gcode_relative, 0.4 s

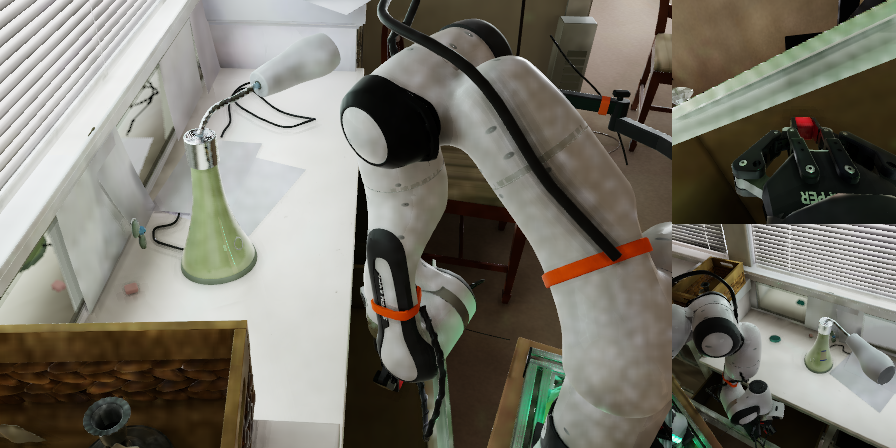R 310 -211 -193, -6 -11 -99, 8 99 -12, 26. Camera 117 539 785, 31 -72 -62, -92 -39 0

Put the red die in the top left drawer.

G91 G1 X0.0 Y-0.4 Z-9.5 A0.1 B0.0 C0.0 S0.4
